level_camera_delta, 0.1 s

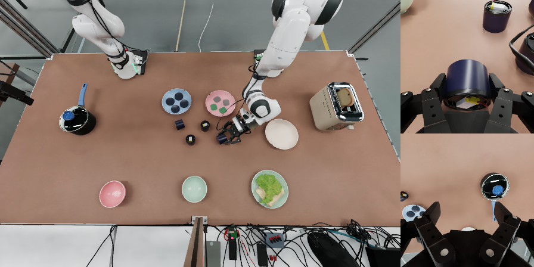R -614 447 278, -2 100 3, -99 -2 15, 88. L 119 901 287, -77 56 -32, -37 1 93, 59. Camera 940, -1 94 33, 100 1 0

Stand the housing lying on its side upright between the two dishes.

L501487504502500499476
